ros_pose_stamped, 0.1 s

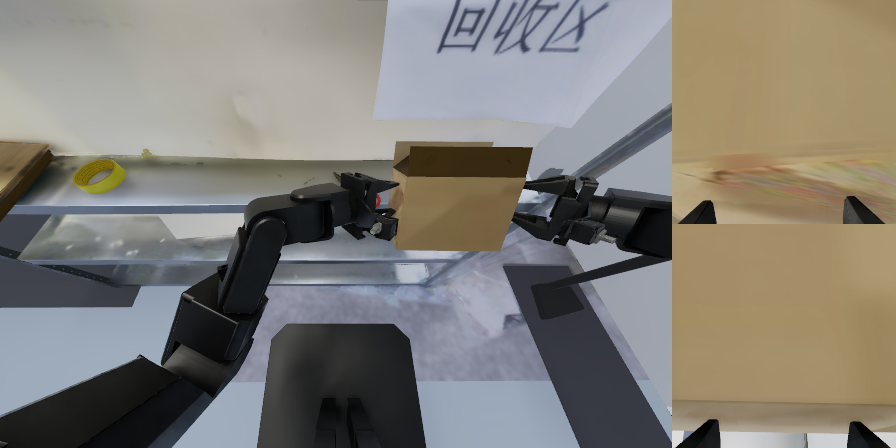R 451 -295 124, 56 73 -39, 57 0 82, 51. L 457 -79 120, 39 -88 -26, -56 0 -83, 50. Base. Camera 219 24 436, 50 0 -87, 0 -100 0
right_pose: {position: {x: 0.4512, y: -0.2954, z: 0.1243}, orientation: {x: 0.441, y: 0.707, z: 0.551, w: 0.052}}
right_gripper: {position: 0.0506}
left_pose: {position: {x: 0.4569, y: -0.0793, z: 0.1200}, orientation: {x: 0.366, y: -0.704, z: 0.607, w: 0.036}}
left_gripper: {position: 0.0497}
base: {forward: 0.0000, left: 0.0000, turn_left: 0.000}

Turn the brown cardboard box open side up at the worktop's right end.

right_pose: {position: {x: 0.4575, y: -0.3114, z: 0.1231}, orientation: {x: 0.442, y: 0.696, z: 0.553, w: 0.121}}
right_gripper: {position: 0.0502}
left_pose: {position: {x: 0.4645, y: -0.0959, z: 0.1217}, orientation: {x: 0.337, y: -0.710, z: 0.618, w: -0.008}}
left_gripper: {position: 0.0495}
